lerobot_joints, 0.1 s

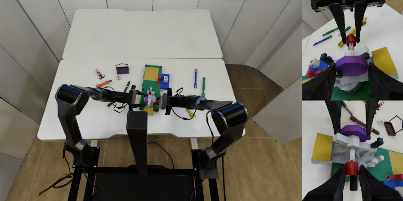R joints 24 96 -37 -78 -28 14, 286 -61 117, 35 68 -64, 90 -5 44, 20. L joints -21 107 -43 76 -52 3, 291 20 118, 17 -89 -43, -86 8 -50, 48. Camera -198 -17 968, 50 0 -87, 3 -100 2
{"right_j1.pos": 23.6, "right_j2.pos": 95.6, "right_j3.pos": -37.1, "right_j4.pos": -77.5, "right_j5.pos": -28.2, "right_j6.pos": 14.3, "right_grip.pos": 20, "left_j1.pos": -21.3, "left_j2.pos": 107.5, "left_j3.pos": -43.1, "left_j4.pos": 75.5, "left_j5.pos": -52.1, "left_j6.pos": 3.0, "left_grip.pos": 48}

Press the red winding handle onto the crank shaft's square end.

{"right_j1.pos": 24.0, "right_j2.pos": 95.6, "right_j3.pos": -37.2, "right_j4.pos": -77.0, "right_j5.pos": -27.9, "right_j6.pos": 14.8, "right_grip.pos": 8, "left_j1.pos": -21.3, "left_j2.pos": 107.5, "left_j3.pos": -43.1, "left_j4.pos": 75.5, "left_j5.pos": -52.1, "left_j6.pos": 3.0, "left_grip.pos": 37}
